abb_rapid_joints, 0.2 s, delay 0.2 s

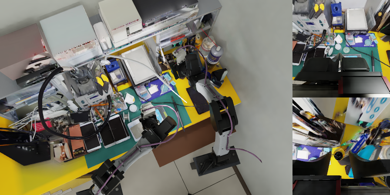R joints 2 117 77 -1 -14 -11, 524 -254 54, 72 27 -64, 35 -94 -1, 64. L joints -63 108 81 -32 -62 -53, 310 -2 138, 89 19 -42, 18 -98 -6, 2. Camera 22 52 1463, 26 -7 -96, -27 -96 -1
T_ROB_R: MoveAbsJ [2.2,117.4,76.9,-0.5,-14.2,-11.4], vmax, fine, tool0;
T_ROB_R: g_MoveTo 64.0;
T_ROB_L: MoveAbsJ [-63.4,108.4,80.6,-32.4,-61.6,-53.2], vmax, fine, tool0;
T_ROB_L: g_MoveTo 2.0;

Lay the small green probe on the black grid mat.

T_ROB_R: MoveAbsJ [2.2,117.4,76.9,-0.3,-14.0,-11.3], vmax, fine, tool0;
T_ROB_R: g_MoveTo 64.9;
T_ROB_L: MoveAbsJ [-69.3,120.0,92.8,-46.3,-64.9,-70.0], vmax, fine, tool0;
T_ROB_L: g_MoveTo 0.0;
